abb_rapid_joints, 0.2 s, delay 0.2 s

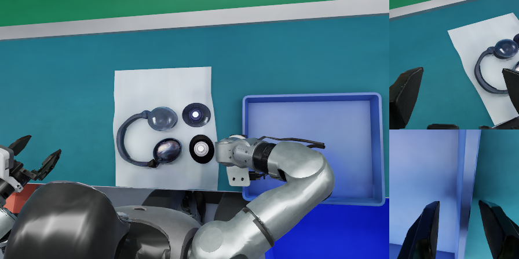R joints -70 -57 98 -18 -50 -9 61, 183 -157 25, 10 -16 -98, -3 99 -16, 37. L joints 16 39 75 -50 -14 77 -84, 154 286 227, 75 -29 -60, -33 -94 3, 82. Camera 155 -192 850, 8 20 -98, 5 -98 -20
T_ROB_R: MoveAbsJ [-70.0,-57.3,98.5,-18.3,-49.9,-9.2,61.2], vmax, fine, tool0;
T_ROB_R: g_MoveTo 37.0;
T_ROB_L: MoveAbsJ [16.0,39.2,74.9,-50.0,-14.1,76.8,-83.7], vmax, fine, tool0;
T_ROB_L: g_MoveTo 81.7;

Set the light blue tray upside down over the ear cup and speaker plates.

T_ROB_R: MoveAbsJ [-69.5,-57.2,98.8,-17.9,-49.8,-9.2,61.1], vmax, fine, tool0;
T_ROB_R: g_MoveTo 36.1;
